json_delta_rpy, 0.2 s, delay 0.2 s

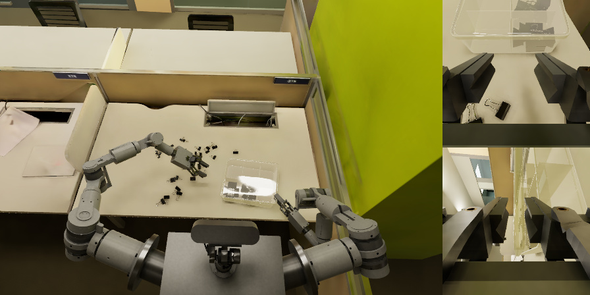R 375 -280 94, 80 59 -6, -1 -8 -100, 18. L 506 110 126, -11 -76 -64, -99 14 0, 45. Camera -178 8 1437, 54 1 -84, 4 -100 1

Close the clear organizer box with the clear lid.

{"right": {"position": {"x": -3.6, "y": -11.6, "z": 2.3}, "rotation": {"roll": 0.1, "pitch": 0.0, "yaw": -2.6}, "grip": 0.36}, "left": {"grip": 0.60}}
